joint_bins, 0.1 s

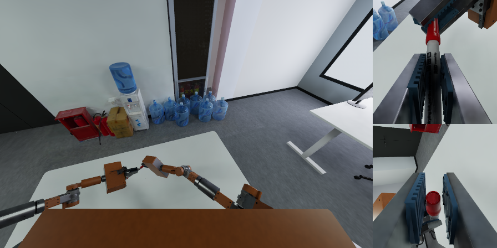R joints 128 -109 -145 -39 67 22 36, 429 274 288, 36 82 -45, -14 -43 -89, 14. L joints -78 -34 136 -97 17 -19 -42, 392 327 280, 47 -76 -45, -85 -53 1, 11. Torso joints 457. Base. Camera 59 0 1025, 71 0 -70, 0 -100 0

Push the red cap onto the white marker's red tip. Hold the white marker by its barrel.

128 127 127 129 129 127 127 0 128 128 128 128 128 128 128 0 128 128 128 128
